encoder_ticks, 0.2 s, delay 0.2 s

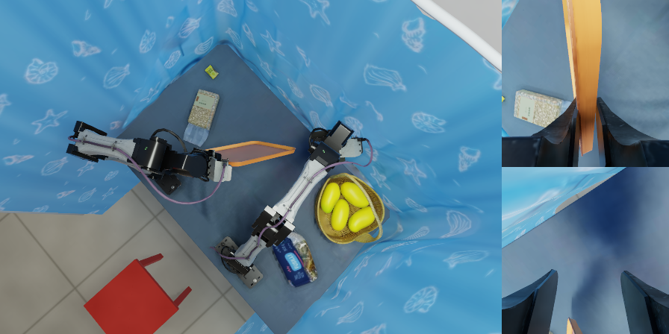R joints 10 124 118 -59 0 47, 484 -116 152, 41 7 -91, -52 -80 -30, 60. L joints -57 60 76 -63 -18 6, 181 60 289, 62 -37 -69, -71 -63 -30, 14. Camera 137 -149 1356, 10 11 -99, 74 -67 0
2164,3455,3387,1375,2048,2577,60,1402,2733,2918,1329,1839,2119,14

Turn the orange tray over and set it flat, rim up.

2162,3428,3389,1411,2038,2576,60,1299,2717,2855,1355,1713,2726,0
